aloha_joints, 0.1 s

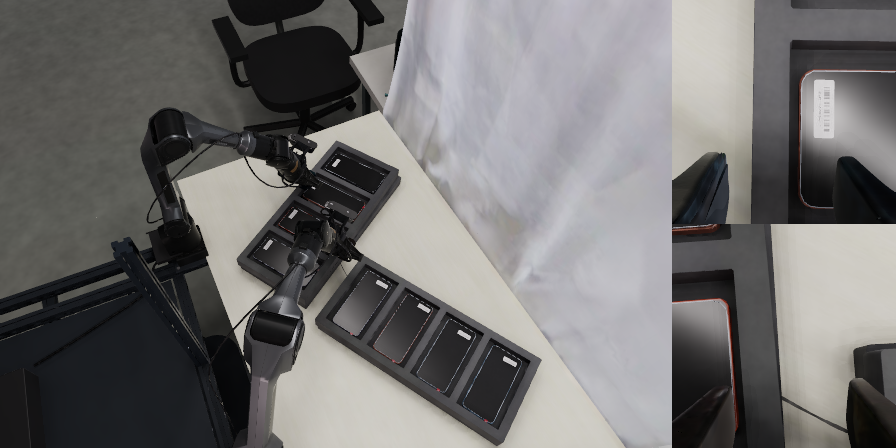R joints 53 123 -101 -15 48 28, 362 86 102, 42 24 -88, 52 -86 2, 45. L joints -4 97 -54 24 37 -54, 351 328 95, 32 22 -92, 53 -85 -2, 46. Camera 79 -502 1200, 23 50 -84, 91 -41 0
[-0.076, 1.694, -0.937, 0.418, 0.652, -0.943, 0.46, 0.922, 2.142, -1.770, -0.261, 0.832, 0.485, 0.46]

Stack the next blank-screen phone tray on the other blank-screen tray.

[-0.056, 1.690, -0.934, 0.422, 0.646, -0.954, 0.46, 0.935, 2.166, -1.796, -0.235, 0.829, 0.451, 0.47]
